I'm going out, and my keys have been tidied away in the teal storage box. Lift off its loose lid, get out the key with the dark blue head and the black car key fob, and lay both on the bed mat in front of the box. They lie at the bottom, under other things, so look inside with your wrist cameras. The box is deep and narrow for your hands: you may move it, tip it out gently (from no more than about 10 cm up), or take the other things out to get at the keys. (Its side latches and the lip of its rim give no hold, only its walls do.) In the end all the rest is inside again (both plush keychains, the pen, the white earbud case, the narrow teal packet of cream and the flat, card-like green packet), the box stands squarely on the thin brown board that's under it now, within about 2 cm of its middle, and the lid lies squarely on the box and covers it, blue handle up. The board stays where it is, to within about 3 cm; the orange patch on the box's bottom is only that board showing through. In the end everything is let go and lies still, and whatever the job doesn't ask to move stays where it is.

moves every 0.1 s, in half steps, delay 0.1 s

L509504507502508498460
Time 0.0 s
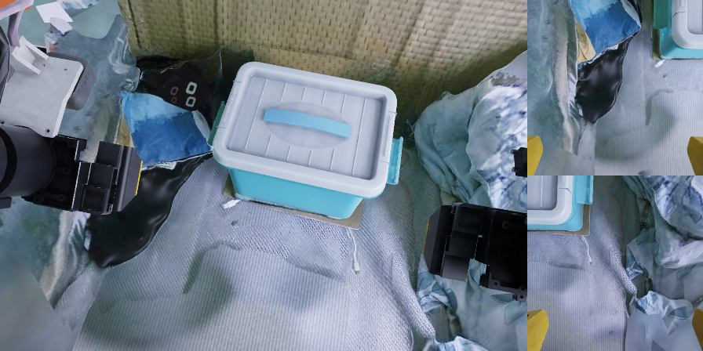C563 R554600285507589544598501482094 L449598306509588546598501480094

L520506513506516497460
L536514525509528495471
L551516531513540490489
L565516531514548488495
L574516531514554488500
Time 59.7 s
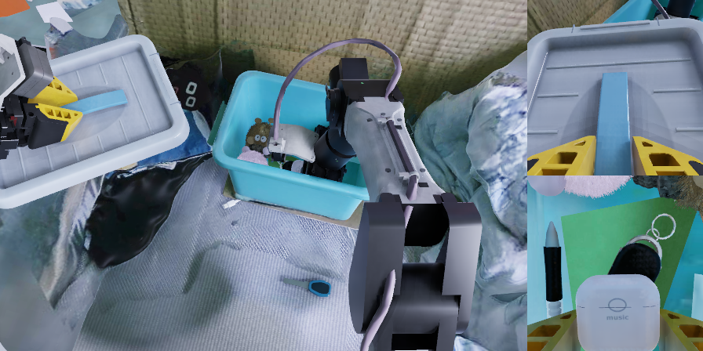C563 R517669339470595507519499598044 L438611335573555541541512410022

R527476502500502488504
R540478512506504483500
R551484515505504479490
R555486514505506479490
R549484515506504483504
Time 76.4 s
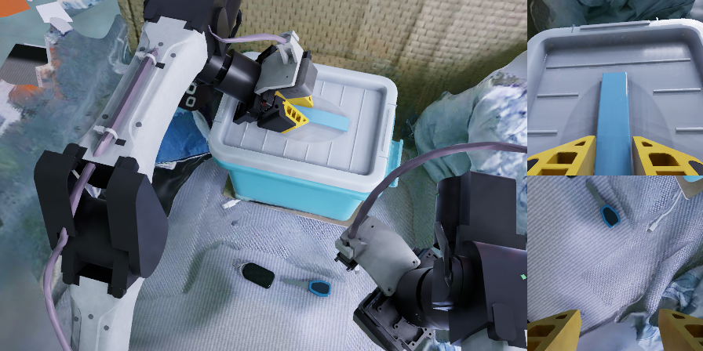C563 R535634278486597518572498570050 L515628344583554487476514404022

L509526495494502503490
L509524495494502503490
L509524495494502503490
L509524495494502503490
L509524495494502503490
L509520495
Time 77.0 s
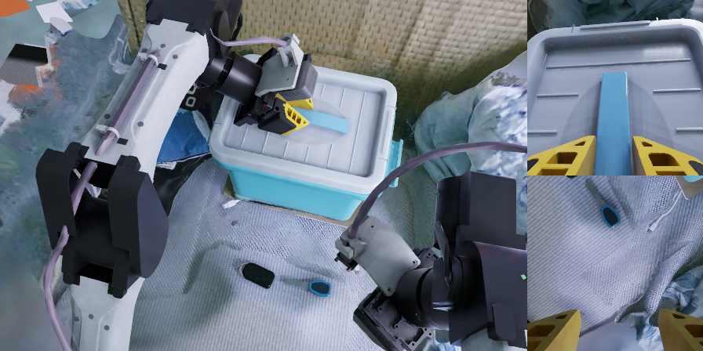C563 R535634278486597518572498570050 L515629343583554486475513404022

L506514497
L502510500
L502508500
L502508500
L502508500
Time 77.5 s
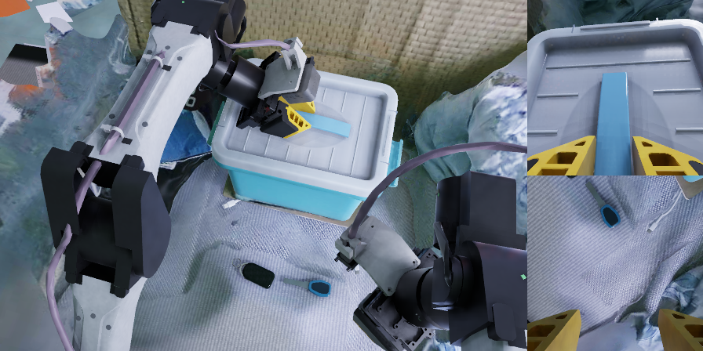C563 R535634278486597518572498570050 L516630343583554485475512404022

L502508500
L502508500
L500506500
L502506500
L502506500
L500506500
L500506500
L500504500
L500504500
L500504500
L500504500
L500504500
L500504500
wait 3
L500502500502502502518
L500500500502502502518
L490478501506500499513
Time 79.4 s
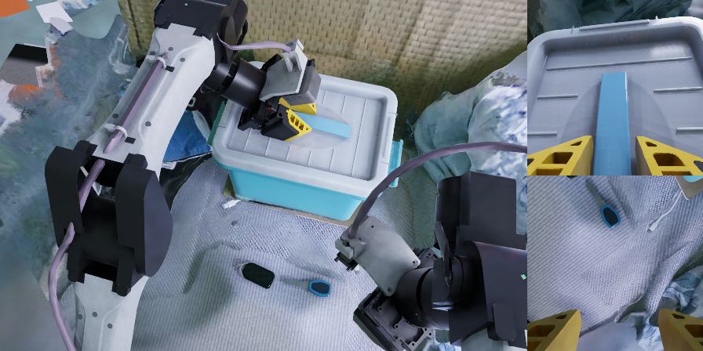C563 R535634278486597518572498570050 L517632343583554484474511404032

L478460503510498500500
L464438501514496498500
L452418503519496495500
L437396497527494490500
L420372496534494487500
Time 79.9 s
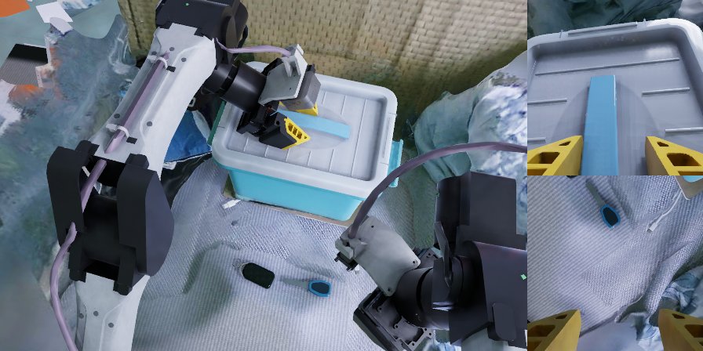C563 R535634278486597518572498570050 L515631341582554481471511405039

L422366490534492485500
L433368486534494483500
L457392486526496486500
L474416488518496487500
L480430491513496490500
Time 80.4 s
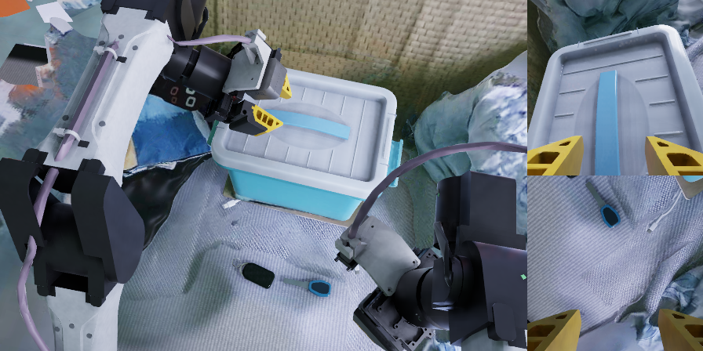C563 R535634278486597518572498570050 L506621341584552488472524407039

L480432491511494490500
L481428493511494492500
L481430493511492492500
L483434494511494492500
L487444494509494495500
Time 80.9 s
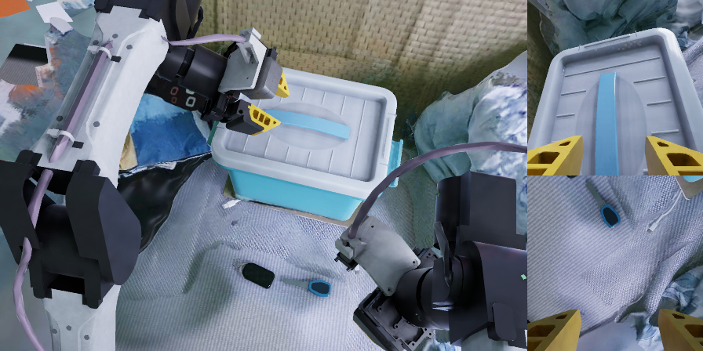C563 R535634278486597518572498570050 L504618340585551490473526407039

L495466495503496495500
L500490498
L500504502
L500508502
L500508502
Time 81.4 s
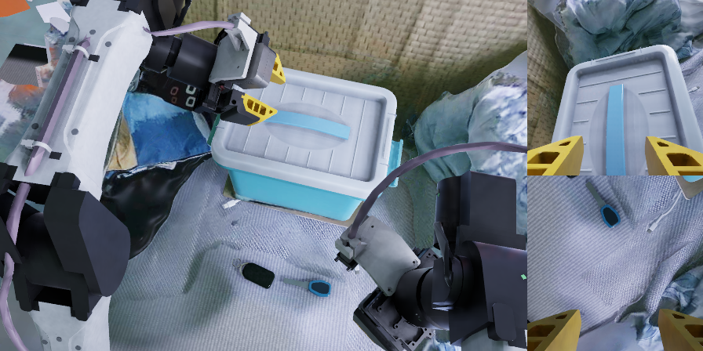C563 R535634278486597518572498570050 L503612339587549493476530408039

L500508502
L500508500
L500506500
L500504500
hold
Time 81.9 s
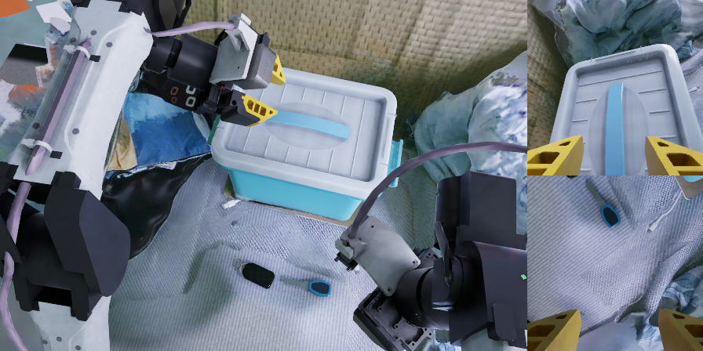C563 R535634278486597518572498570050 L503612339587549493476530407039

hold
hold
hold
hold
hold
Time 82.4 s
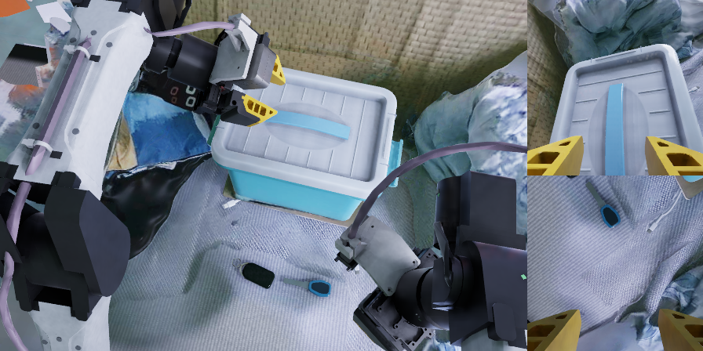C563 R535634278486597518572498570050 L503612339587549493476530407039

hold
hold
hold
hold
hold
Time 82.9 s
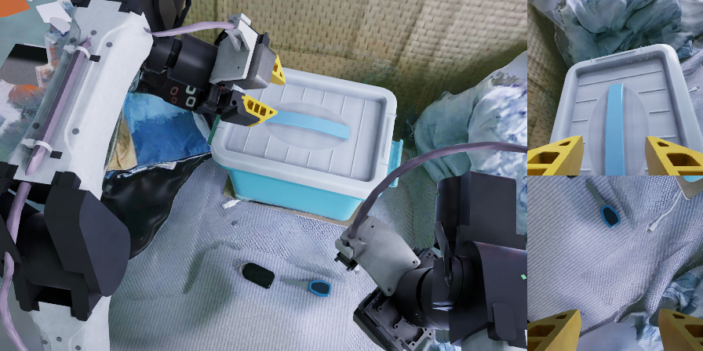C563 R535634278486597518572498570050 L503612339587549493476530407039

hold
hold
hold
hold
hold
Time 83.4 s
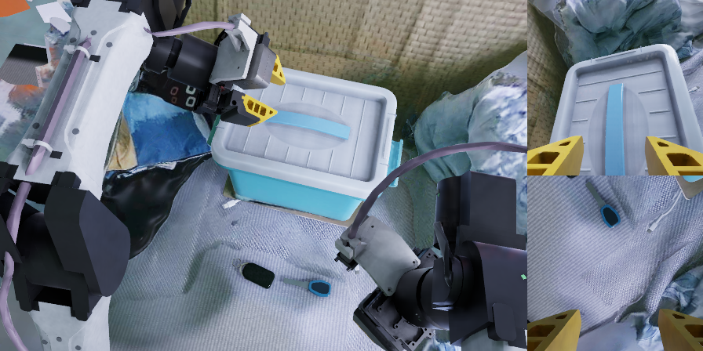C563 R535634278486597518572498570050 L503612339587549493476530407039

done
